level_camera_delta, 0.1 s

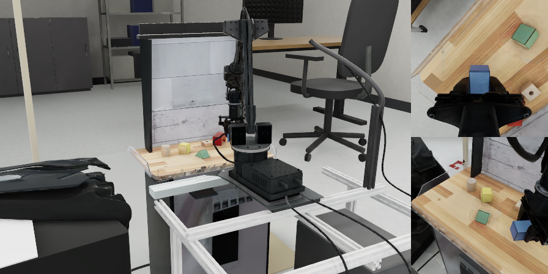R 87 373 1272, 1 100 -3, -95 1 33, 28. Camera 436, 0 29 96, 100 1 0

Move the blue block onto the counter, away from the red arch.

R509503494502501500487
